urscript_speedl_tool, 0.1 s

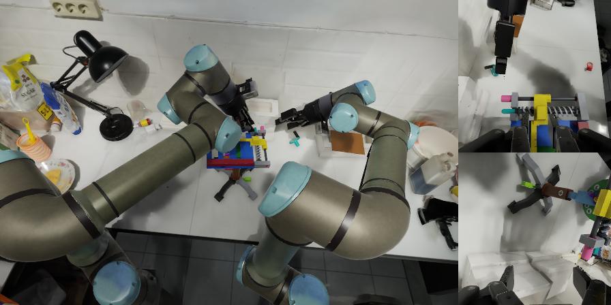R 218 785 659, -66 73 20, -75 -61 -27, 72. L 80 685 567, 48 88 5, 4 3 -100, 25. Camera 1053, 1 83 56, 100 -2 0

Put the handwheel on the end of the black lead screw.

speedl(in_tool([0.001, -0.347, 0.165, 0.69, 0.32, -0.97]), a=5) # right
rq_move(46) # right
speedl(in_tool([0.000, 0.000, 0.000, 0.00, 0.00, 0.00]), a=5) # left
rq_move(180) # left
